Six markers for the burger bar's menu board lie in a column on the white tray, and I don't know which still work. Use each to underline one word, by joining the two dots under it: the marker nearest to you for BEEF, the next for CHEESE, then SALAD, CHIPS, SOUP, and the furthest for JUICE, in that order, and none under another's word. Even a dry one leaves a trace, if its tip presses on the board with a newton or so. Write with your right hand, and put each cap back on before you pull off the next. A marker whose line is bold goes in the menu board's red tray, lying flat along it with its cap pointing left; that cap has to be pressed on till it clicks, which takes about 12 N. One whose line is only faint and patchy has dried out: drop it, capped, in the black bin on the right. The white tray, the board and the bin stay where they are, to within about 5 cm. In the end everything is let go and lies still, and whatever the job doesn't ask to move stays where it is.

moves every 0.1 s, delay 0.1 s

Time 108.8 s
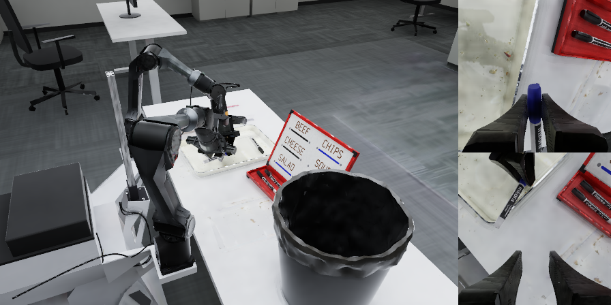C533 R490668500518588544592500462031 L500689533518591463562460433015

L504482482489469501490
L505483484490473501490
L504485487493480500490
L503487490494484500490
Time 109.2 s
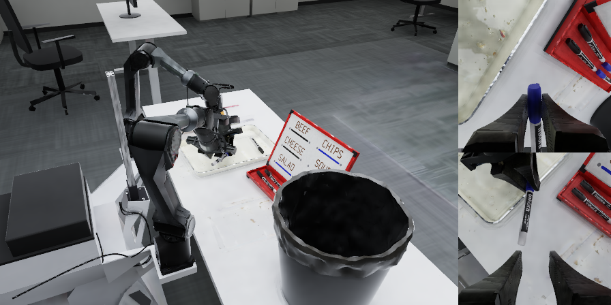C533 R490668500518588543592500462031 L501686528528588462582457462015

L502488492496490500490
L501490494497493499490
L500491496498497499490
L500491497
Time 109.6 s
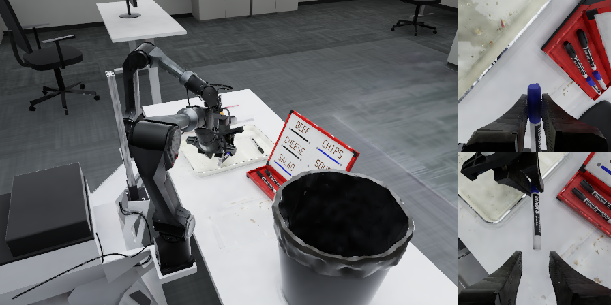C533 R490668500518588543592500462031 L502685526532587463587458475015

L499491497
L499491497
L499491497
L499493498
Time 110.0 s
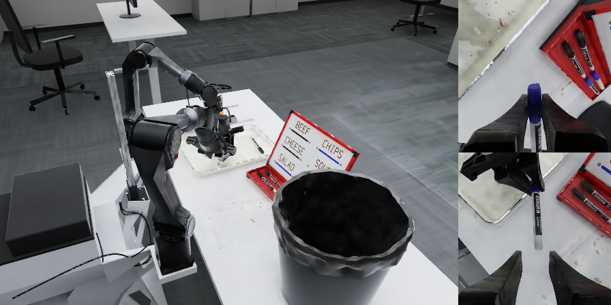C533 R490668500518588543592500462031 L502685526532587462587457475015

L499496498
L499498499
hold
hold
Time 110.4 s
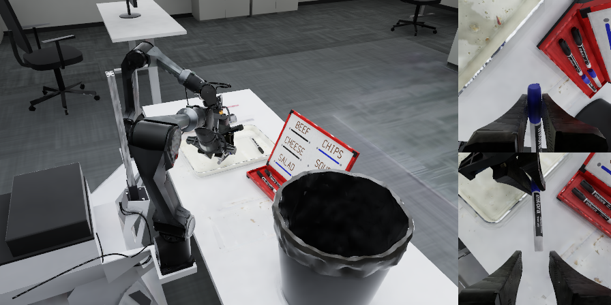C533 R490668500518588543592500462031 L502683526533586462586456475015

hold
hold
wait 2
R505512510501498500500
R511524520501496499500
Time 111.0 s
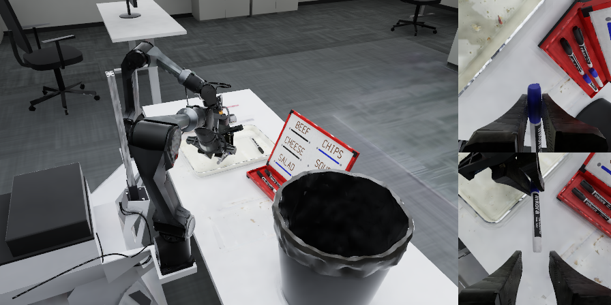C533 R490668500518588543593500462031 L502683526533587462586456475015

R512530524501496499500
R511530522
R507520514
R505511508
